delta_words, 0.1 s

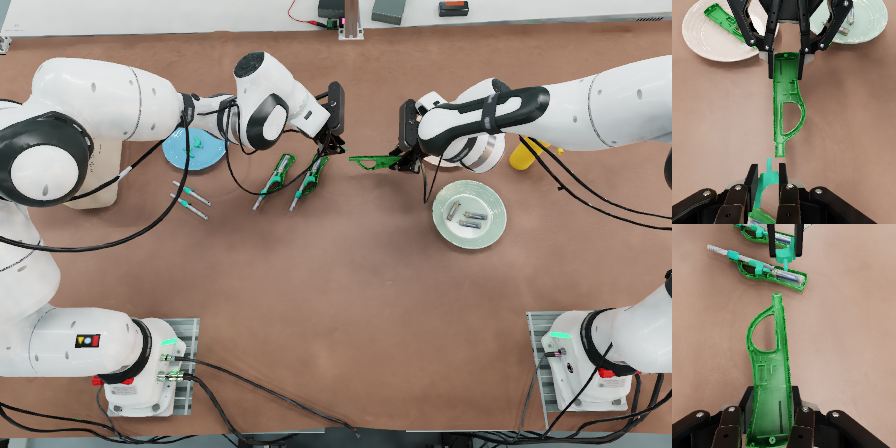R 136 965 511, -52 85 4, 7 -1 100, 37. L -10 922 531, 49 87 0, -1 0 -100, 22. Camera 1050, -2 95 32, 100 2 0

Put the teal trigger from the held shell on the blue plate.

R right 0 close 37 L left 31 up 11 away 9 cw 3 close 22
